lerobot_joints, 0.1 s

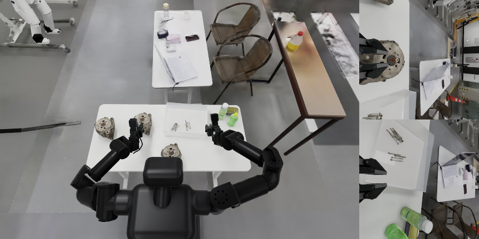R joints -87 -70 109 -112 -104 16 -34, 524 -284 213, 70 11 -71, 15 -99 0, 18. L joints -21 44 -38 -111 69 26 49, 549 199 195, 87 -2 -50, -1 -100 1, 18. Camera -107 -46 1430, 49 -3 -87, -1 -100 3
{"right_j1.pos": -87.3, "right_j2.pos": -69.9, "right_j3.pos": 109.4, "right_j4.pos": -112.4, "right_j5.pos": -103.7, "right_j6.pos": 15.5, "right_j7.pos": -33.5, "right_grip.pos": 17, "left_j1.pos": -20.7, "left_j2.pos": 43.9, "left_j3.pos": -38.3, "left_j4.pos": -111.3, "left_j5.pos": 68.7, "left_j6.pos": 25.7, "left_j7.pos": 48.8, "left_grip.pos": 17}

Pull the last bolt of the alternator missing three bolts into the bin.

{"right_j1.pos": -87.3, "right_j2.pos": -69.9, "right_j3.pos": 109.4, "right_j4.pos": -112.4, "right_j5.pos": -103.7, "right_j6.pos": 15.5, "right_j7.pos": -33.5, "right_grip.pos": 17, "left_j1.pos": -17.4, "left_j2.pos": 44.8, "left_j3.pos": -40.1, "left_j4.pos": -107.3, "left_j5.pos": 62.5, "left_j6.pos": 19.6, "left_j7.pos": 42.2, "left_grip.pos": 18}
